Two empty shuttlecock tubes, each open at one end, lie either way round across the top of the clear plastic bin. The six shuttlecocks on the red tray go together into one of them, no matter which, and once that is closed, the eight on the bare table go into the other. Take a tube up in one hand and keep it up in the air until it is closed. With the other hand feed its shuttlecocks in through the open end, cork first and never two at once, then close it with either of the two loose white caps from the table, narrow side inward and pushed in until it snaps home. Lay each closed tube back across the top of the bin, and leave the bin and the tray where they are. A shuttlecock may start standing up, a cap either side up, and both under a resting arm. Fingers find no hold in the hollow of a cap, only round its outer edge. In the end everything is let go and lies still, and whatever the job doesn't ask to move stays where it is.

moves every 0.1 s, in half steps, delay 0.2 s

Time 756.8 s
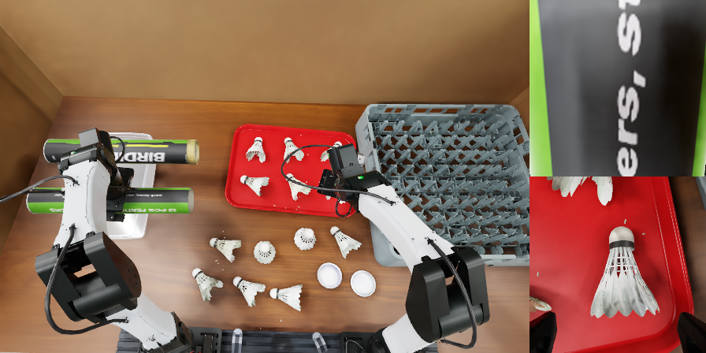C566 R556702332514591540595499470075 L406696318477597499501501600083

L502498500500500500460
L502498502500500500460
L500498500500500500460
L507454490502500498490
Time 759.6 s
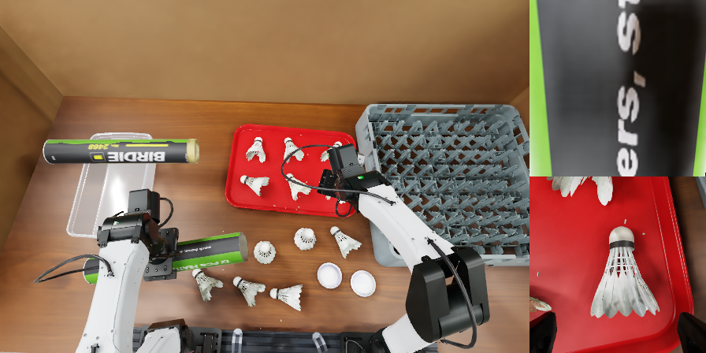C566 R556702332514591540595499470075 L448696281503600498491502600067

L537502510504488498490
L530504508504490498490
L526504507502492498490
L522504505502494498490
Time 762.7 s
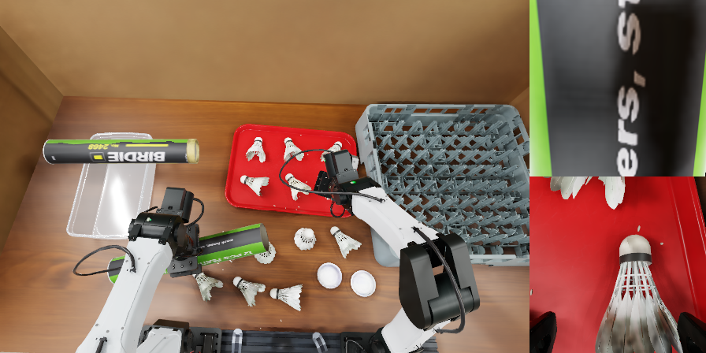C566 R555712335512589544596501471075 L459697284505600501485500599067

R517542479492500496500
R519544477490500497500
R519542477490500497500
R519538475490500497500
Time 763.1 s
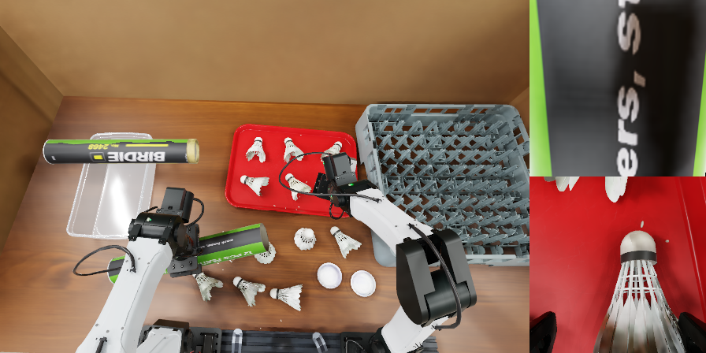C566 R555714336512589544596501472075 L459697284505600501485500599067

R519530475492500496500
R519524479492502496500
R519524477492502496500
R519522479492502496500
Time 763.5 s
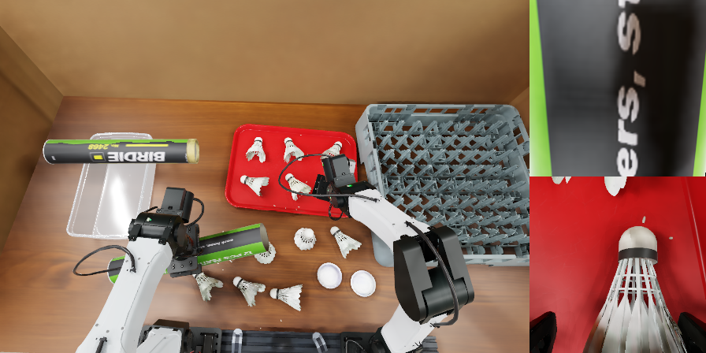C566 R555717335512589544596501472075 L459697284505600501485500599067

R519522479492502496500
R515518483494502496500
R509512487
R506506494
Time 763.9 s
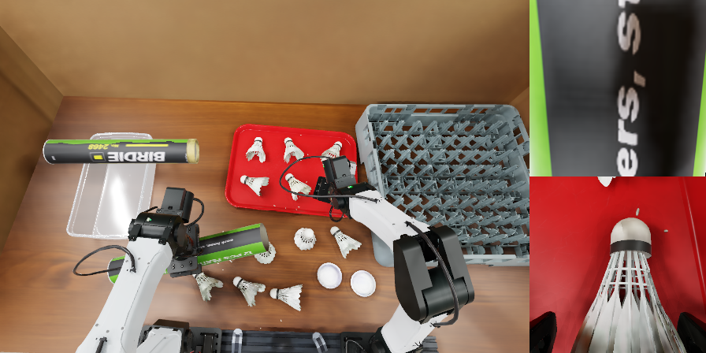C566 R556718334513590542596500472075 L459697284505600501485500599067

R504502498
R504502500
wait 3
R502498500500500500463
R500498500500500500463
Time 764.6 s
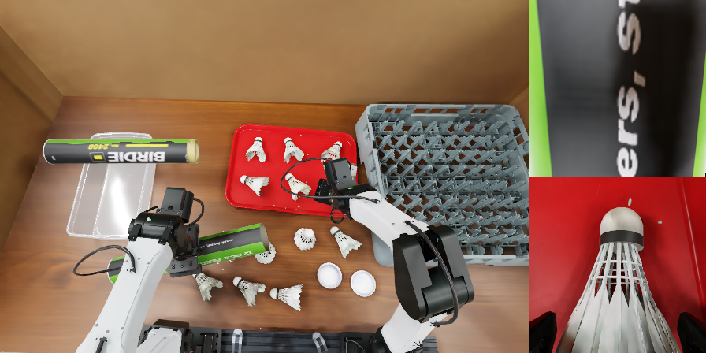C566 R557719333514590541596499471075 L459697284505600501485500599067

R500498500500500500483
R500498500500500500495
R500498500500500500495
hold
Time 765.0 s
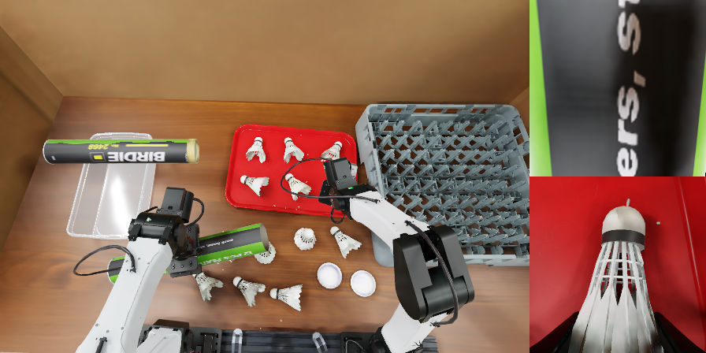C566 R557719333514590541596498471042 L459697284505600501485500599067

R497458510506498502506
R493420520510498503500
R486400509502490502500
R480382505500480502500
R469380512504472504500
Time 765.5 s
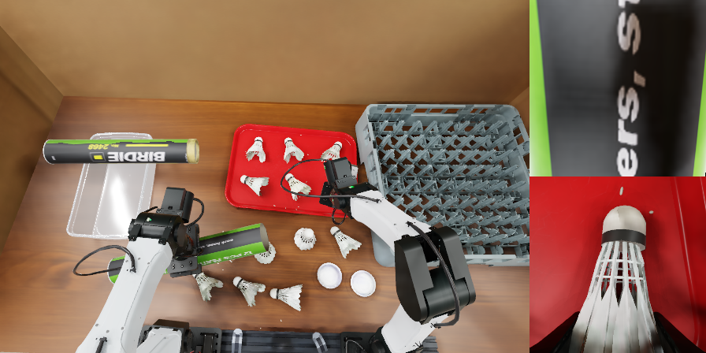C566 R558718330515592536596495472042 L459697284505600501485500599067

R459388516506464506500
R461416520510472507500
R467438522512482507500
R473452519512488507500
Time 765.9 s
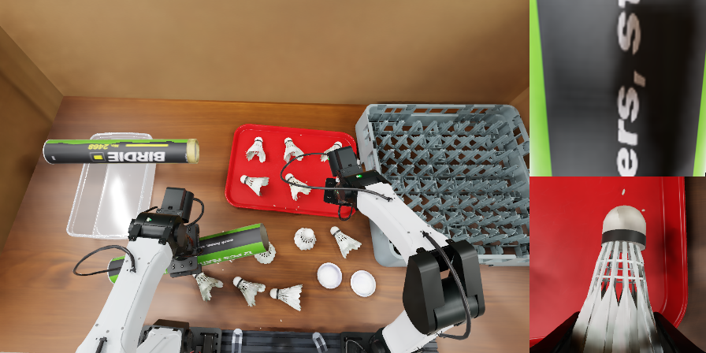C566 R558706328514594530598491483042 L459697284505600501485500599067

R475454519512492507500
R475454519512494507500
R475454519514494509500
R477460515512496507500
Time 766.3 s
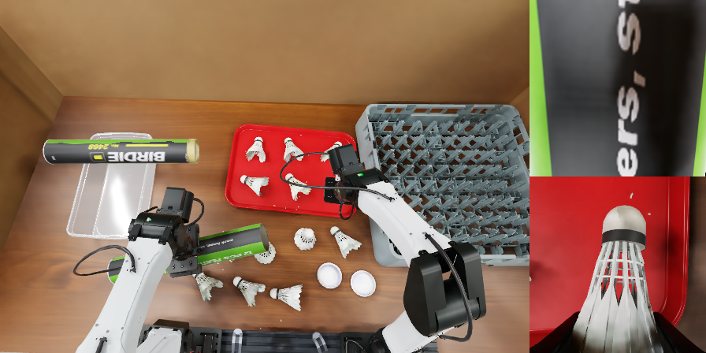C566 R557705328512594531599491487042 L459697284505600501485500599067

R485472511508496506500
R490486509
hold
hold
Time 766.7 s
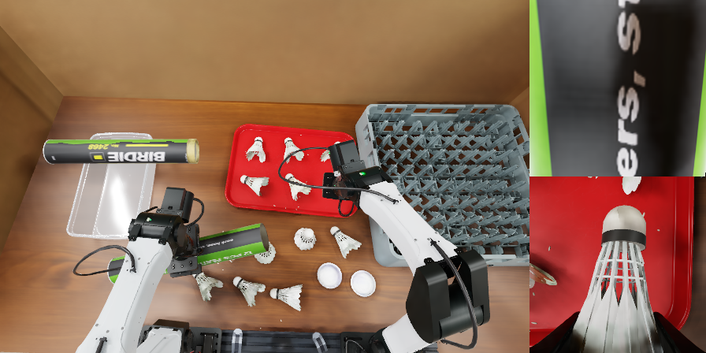C566 R554699330508593536599495489042 L459697284505600501485500599067

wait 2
R492494496496486500500
R482488493492470500500
R475484487490458501500
R471484485488452501500
